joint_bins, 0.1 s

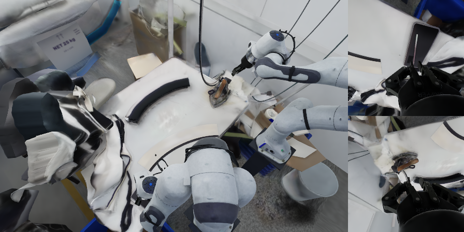R joints -3 -46 -1 -157 -2 133 2, 398 -335 340, 38 -3 -93, 11 99 1, 36. L joints 15 -2 31 -172 31 188 -13, 299 516 53, 25 12 -96, -44 90 0, 21. Camera 17 525 1139, 42 -38 -83, -67 -74 0

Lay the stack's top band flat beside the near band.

128 138 132 133 128 130 136 103 124 124 125 132 128 119 120 101
